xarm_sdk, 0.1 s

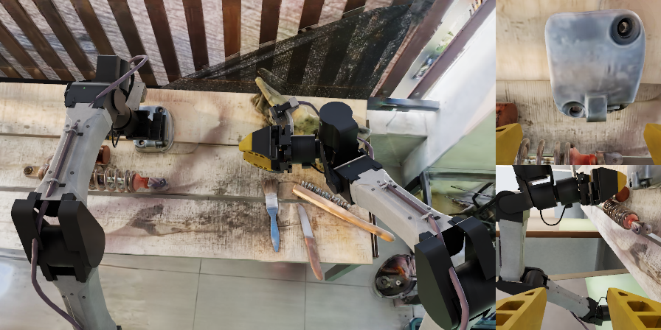R 386 34 213, 3 99 -12, 6 -12 -99, 47. L 487 294 105, 24 -1 -97, -3 -100 0, 94. Camera 69 18 904, 38 2 -92, 0 -100 -2
right.set_servo_cartesian([385.9, 34.3, 212.9, -96.7, -3.6, -1.4])
right.set_gripper_position(426)
left.set_servo_cartesian([486.6, 294.3, 104.7, 180.0, -13.8, -1.5])
left.set_gripper_position(846)

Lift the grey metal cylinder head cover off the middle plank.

right.set_servo_cartesian([380.5, 19.9, 248.2, -93.6, -3.6, -1.5])
right.set_gripper_position(420)
left.set_servo_cartesian([497.8, 290.5, 103.6, 180.3, -15.8, -1.5])
left.set_gripper_position(850)
